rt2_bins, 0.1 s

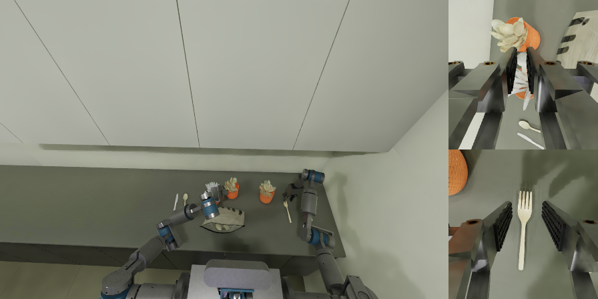R 614 -380 60, 8 2 -100, 16 -99 0, 37. L 547 57 254, 53 -19 -82, -84 -15 -51, 11. Camera -41 18 1283, 67 4 -74, 5 -100 -1

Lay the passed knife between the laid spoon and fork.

0 128 128 128 128 128 128 147 126 128 132 126 128 128 244
